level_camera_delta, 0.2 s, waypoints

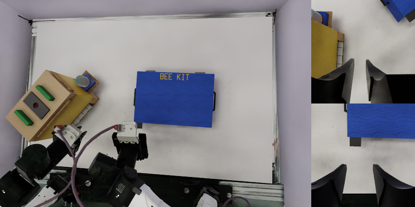R -168 716 -88, 2 77 64, 100 0 -3, 48. L -355 673 -57, 38 66 64, 78 14 -61, 21. Camera 896, -13 99 5, 99 13 0

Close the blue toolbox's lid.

R508499495499501498499 L500500500500500500499
